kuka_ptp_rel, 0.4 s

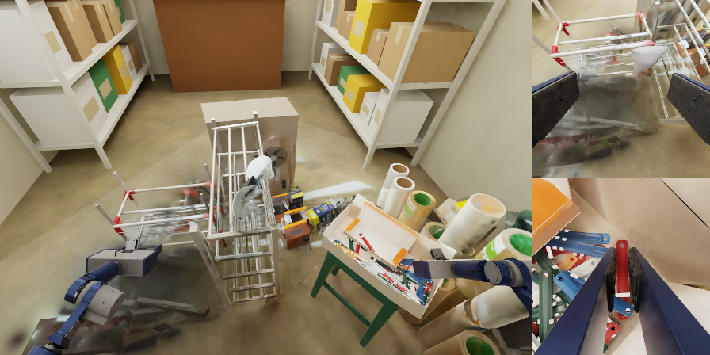R joints -97 52 97 -94 33 60 -3, 533 -539 473, 51 -11 -86, -1 -99 12, 11. L joints -78 -88 106 -102 18 45 -22, 574 382 500, 74 1 -67, -1 -100 -2, 86. Torso joints 323. Base. Camera 119 -1 1243, 73 -1 -68, 0 -100 2

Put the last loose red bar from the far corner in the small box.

R: PTP_REL {A1 -3.43, A2 -6.29, A3 -2.46, A4 4.28, A5 17.63, A6 -15.14, A7 -18.36}
R: GRIP(0.0)
